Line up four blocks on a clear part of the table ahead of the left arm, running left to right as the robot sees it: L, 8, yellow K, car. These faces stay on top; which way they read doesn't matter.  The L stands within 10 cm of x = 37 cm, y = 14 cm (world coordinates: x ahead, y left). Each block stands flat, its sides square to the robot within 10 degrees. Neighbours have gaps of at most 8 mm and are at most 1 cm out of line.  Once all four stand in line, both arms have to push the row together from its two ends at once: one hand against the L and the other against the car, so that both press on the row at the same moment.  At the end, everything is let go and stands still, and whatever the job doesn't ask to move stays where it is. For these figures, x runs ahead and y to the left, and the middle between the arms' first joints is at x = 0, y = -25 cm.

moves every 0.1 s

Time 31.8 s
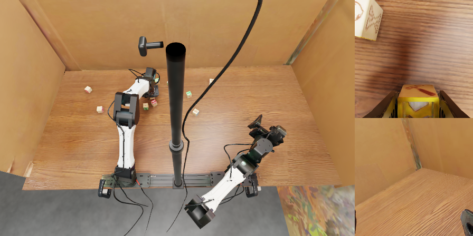C562 R595689343553504585580532448097 L448744421494594534599501514030

L496428499505488497490
L492416489506476495490
L486433471504462495490
L484451465503453495490
L482469459502447496490
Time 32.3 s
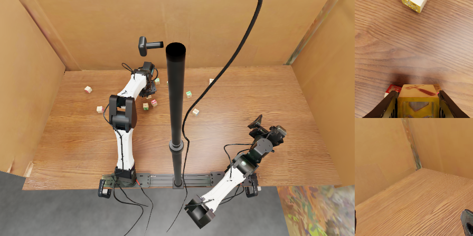C562 R595689343553504585580532448097 L444729412488595527592501540030

L480483455501444497490
L480486457504443500490
L480482457506442502490
L478485458508442505490
L477491459510442508490
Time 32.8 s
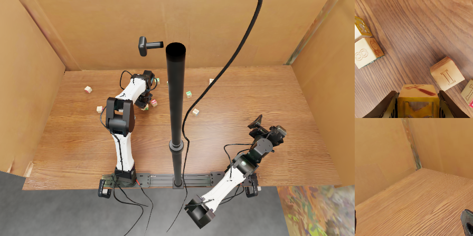C562 R595689343553504585580532448097 L436731390472596506541506591030

L474510461509449509490
L473526463509456509490
L478525478509470506490
L483517491508482504490
L486506502507489503490
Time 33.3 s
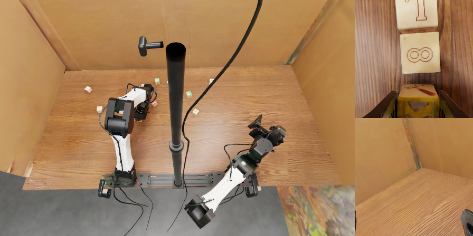C562 R595689343553504585580532448097 L430744379465593497503504600030

L488503502504493502490
L490500501502495502490
L492499499501496502490
L492498499501496502490
L493498499501496501490
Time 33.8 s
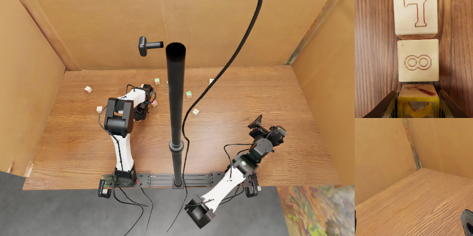C562 R595689343553504585580532448097 L429745379464593499500501600030

L493498499501497501490
L493498499501497501490
L494497500501497501490
L497497500
L498497501
